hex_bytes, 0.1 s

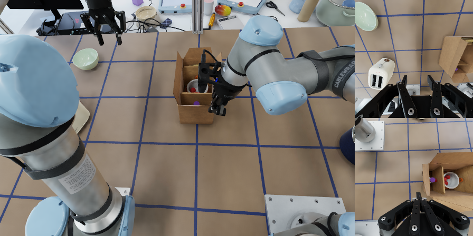R 70 571 351, -26 97 2, 8 0 100, 0. L -270 452 570, -2 95 -30, 100 0 -8, 62. Camera 775, -7 87 49, 100 8 0

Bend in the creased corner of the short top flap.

81183C7E2800800800FFF8008008008008008004BD
